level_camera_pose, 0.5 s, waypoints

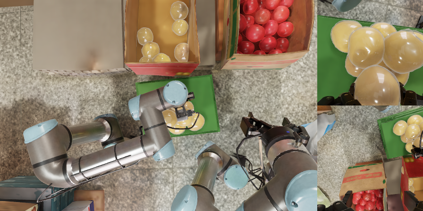R 235 691 12, 8 89 45, -99 1 16, 87. L -14 1058 89, -1 100 -1, -97 -1 -25, 68. Camera 1205, -9 99 7, 100 9 0
R559673253508589545401501516087 L497765272499600499403499475068

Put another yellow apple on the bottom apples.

R559673253508589545401501516088 L497771272499600499403499475028
